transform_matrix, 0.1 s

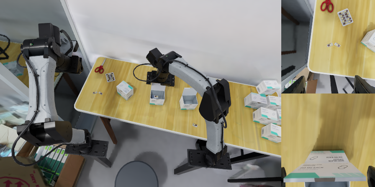R 350 -34 125, 21 1 -98, 0 -100 -1, 97. L 271 355 301, 44 -1 -90, 0 -100 2, 56. Camera -156 41 862, 51 2 -86, 9 -100 2
right matrix: 0.977 -0.005 0.213 0.350 -0.008 -1.000 0.013 -0.034 0.213 -0.014 -0.977 0.125; gripper: 0.097
left matrix: 0.897 0.003 0.443 0.271 0.010 -1.000 -0.012 0.355 0.443 0.015 -0.897 0.301; gripper: 0.056

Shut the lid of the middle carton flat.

right matrix: 0.980 0.002 0.200 0.349 0.000 -1.000 0.011 -0.034 0.200 -0.010 -0.980 0.122
left matrix: 0.896 0.003 0.443 0.271 0.009 -1.000 -0.012 0.355 0.443 0.015 -0.896 0.301
